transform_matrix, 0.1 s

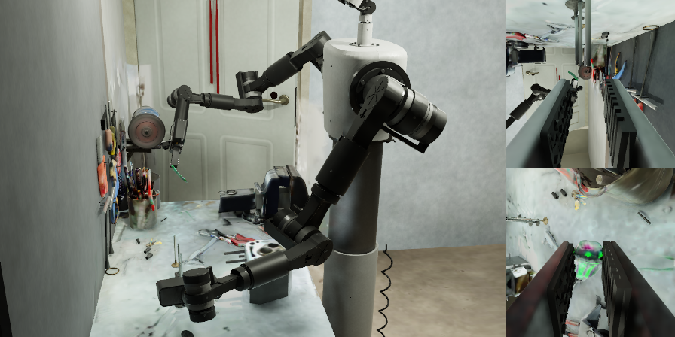R 588 -238 200, 15 65 -75, 15 -76 -63, 16. L 561 416 120, 17 -96 -24, 98 17 0, 20. Camera 521 1776 909, -10 -93 -34, -99 10 0
right matrix: 0.976 0.154 0.153 0.588 0.019 -0.762 0.648 -0.238 0.217 -0.629 -0.746 0.200; gripper: 0.016
left matrix: -0.043 0.985 0.169 0.561 0.237 0.174 -0.956 0.416 -0.971 -0.001 -0.241 0.120; gripper: 0.020

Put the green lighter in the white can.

right matrix: 0.901 0.366 0.234 0.631 0.198 -0.825 0.530 -0.258 0.387 -0.431 -0.815 0.207; gripper: 0.000
left matrix: -0.050 0.984 0.172 0.560 0.231 0.179 -0.956 0.416 -0.972 -0.008 -0.236 0.118
